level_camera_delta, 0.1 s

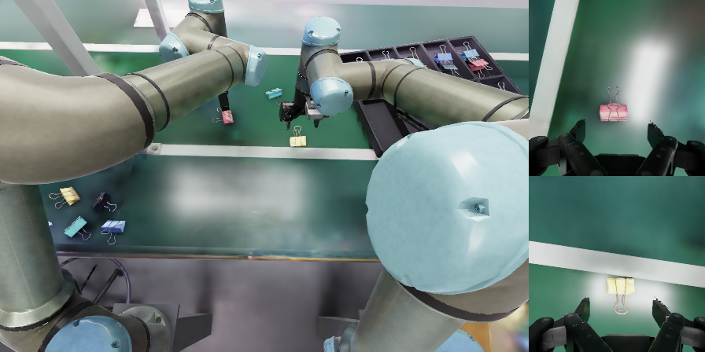R 122 663 504, -1 100 0, -99 -1 -12, 82. L -125 662 606, 0 100 0, -20 0 98, 82. Camera 748, 1 90 44, 100 -1 0

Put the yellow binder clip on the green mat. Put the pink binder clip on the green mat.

R500524499500503500500 L502525497500499500501
